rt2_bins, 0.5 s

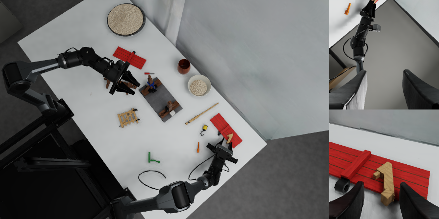R 579 -393 27, 87 30 -38, 33 -94 1, 40. L 360 48 296, 35 -89 -29, 73 7 68, 39. Camera 259 -277 1132, 16 20 -97, 77 -64 0

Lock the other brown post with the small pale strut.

0 130 129 127 128 128 128 153 128 128 128 128 128 128 156
